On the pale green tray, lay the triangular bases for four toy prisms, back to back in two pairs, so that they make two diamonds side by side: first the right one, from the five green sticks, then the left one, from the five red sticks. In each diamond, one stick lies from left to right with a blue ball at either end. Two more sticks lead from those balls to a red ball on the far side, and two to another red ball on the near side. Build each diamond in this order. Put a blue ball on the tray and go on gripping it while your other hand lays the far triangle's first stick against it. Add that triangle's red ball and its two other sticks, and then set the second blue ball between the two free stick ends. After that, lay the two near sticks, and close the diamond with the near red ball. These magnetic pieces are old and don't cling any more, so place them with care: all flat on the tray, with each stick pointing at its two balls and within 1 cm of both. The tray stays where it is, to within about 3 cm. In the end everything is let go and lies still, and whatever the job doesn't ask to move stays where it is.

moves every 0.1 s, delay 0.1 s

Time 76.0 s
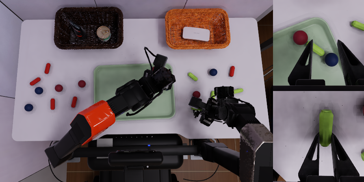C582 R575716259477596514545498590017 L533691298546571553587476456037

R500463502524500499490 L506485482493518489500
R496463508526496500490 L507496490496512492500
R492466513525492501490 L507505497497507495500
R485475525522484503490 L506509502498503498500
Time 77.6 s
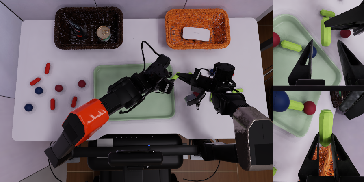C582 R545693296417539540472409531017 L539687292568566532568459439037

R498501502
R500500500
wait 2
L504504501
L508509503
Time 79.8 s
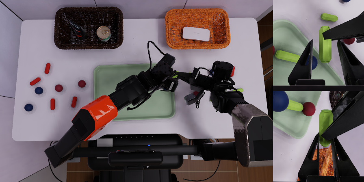C582 R545693297416539538471409529017 L544694295568566532568459440030

L500499499500500500477
L500500500500500500484
L500500500500500500484
L500500499500500500484
R500500500500500500519
R500500500500500500519
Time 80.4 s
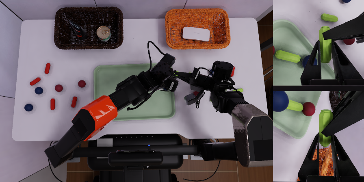C582 R545693297416539538471409529018 L544694295568566533569459440017

R504498498500500500516 L495501496
R509496496 L490501493
R513494495499501501500 L484499490
R513493495499502501500 L482495489
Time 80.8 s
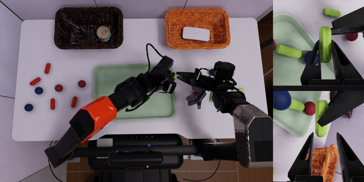C582 R547693296416539538471409529034 L542696293567567532569459440017

R512495496495508501500 L481495495504497502490
R510497497490513501500 L481495503507494505490
R514499495484521503500 L475500509512489508490
R518499493480528506500 L468505512516486511490
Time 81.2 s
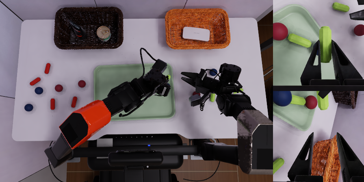C582 R551692295421542545478412543034 L534696293560568541575468443017

R522499490479534508500 L468512509515487512490
R524499488479537510500 L472515508514489511490
R527500486482538512500 L482520505508493508490
R528501485484539513500 L489523502503496506490
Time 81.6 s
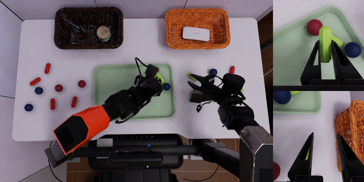C582 R560693292442551563519433571034 L522701297540566563588492453017

R530504483485540515500 L496519502501498504490
R530504482487541516500 L499517500499500503490
R532507480490542517500 L500510500
R532508478492542517500 L500504501
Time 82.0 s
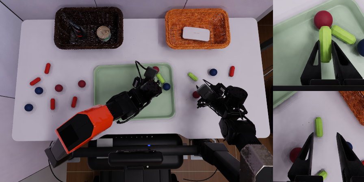C582 R573696287472558577572460557034 L520707297535567565589497455017

R533511476494543518500
R533511475496543518500
R529512476498537515500
R524510478499531512500
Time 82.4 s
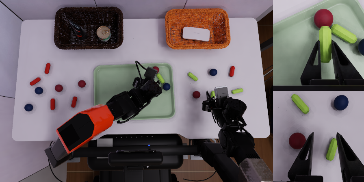C582 R586700279504562578599487505034 L520708297535567565589497455017

R517512484497521508500
R511515489495513504500
R506514494495507502500
R502514497494502501500
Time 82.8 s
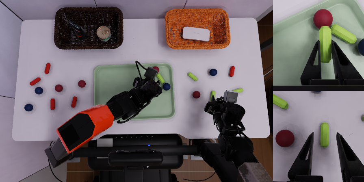C582 R592704274518566573598497479034 L521708297535567565589497455017

R501509498496501500500
R501505499
R500502499
hold
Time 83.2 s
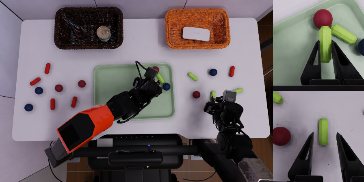C582 R592707273519569570597497477034 L521708297535567565589497455017

hold
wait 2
R500508500496499500500 L500504500500499501490
R500514500493499501500 L500509500
R501521500489500501500 L500516501499499503490
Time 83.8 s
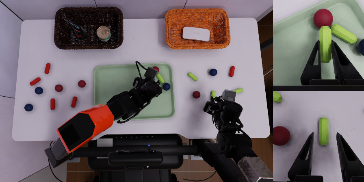C582 R592709273519571568597496478034 L521709297535567565589497455017

R501524501488500501500 L500518501498499504490
R501520501490500501500 L499517500498499503490
R501513501493500500500 L499513500498500502490
R500505502 L499508500
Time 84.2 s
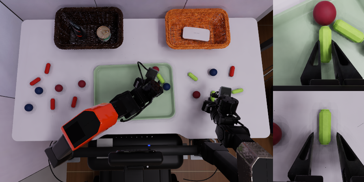C582 R593716273518580558597494478034 L521714297532570564590499455017

R500501502 L499505501
L499503500
hold
hold
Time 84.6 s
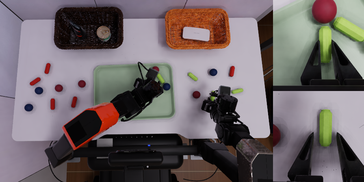C582 R593717273518581556597493478034 L521716297532570563589499455017

hold
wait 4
R500500500500500500465 L500500501500499501520
R500500500500500500465 L500500501500499501520
R500501500500500500478 L500492500501500499517
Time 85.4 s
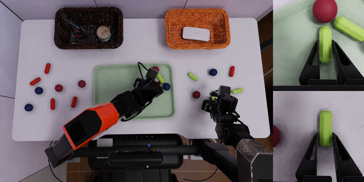C582 R593717273518580557597493478019 L521716297532570563589500455027

R500501500500500500483 L500484499502500497500
R499493500504500500483 L501470500503500495500
R499484500508500500483 L502459501504500493500
R499471501514499499490 L503457499506505493500
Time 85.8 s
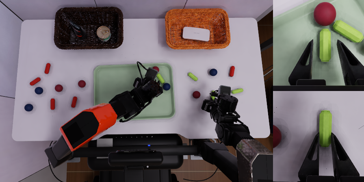C582 R593716273518579558597494478017 L521711297534568565590498456036

R498462501518499499490 L504460497508510494500
R491462503516495502490 L506470493511519498500
R483465506512491504490 L508479491514526501500
R470472509503483509490 L510483489517533503500
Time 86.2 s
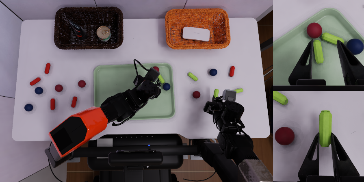C582 R590704274514568572598499482017 L524699296550559564578502437036

R458478510495476513490 L511484488519538503500
R449482508488471518490 L511483489519540503500
R443486505482469522490 L510485489519539504500
R445492502475471526490 L511487490519539503500
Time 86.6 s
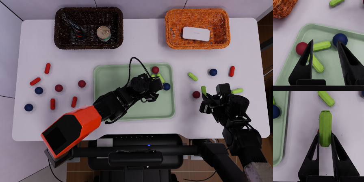C582 R572696276474573563597520517017 L529694290578549540531526409036

R447496501470473528490 L512488489519540503500
R457502503469481526490 L513493490519539504500
R466506505470487524490 L514495490519539505500
R478508505478492517490 L513497492516534505500
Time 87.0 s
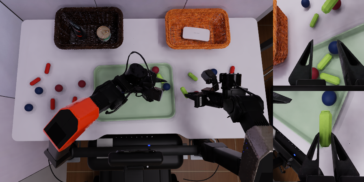C582 R553692275432570521573561532017 L534689283588547503475553419036

R487508505485496510490 L512499494513529504500
R494504502492498505490 L512504495508520503500
R497501501497499502490 L514507496505512502500
L512509496502506502500
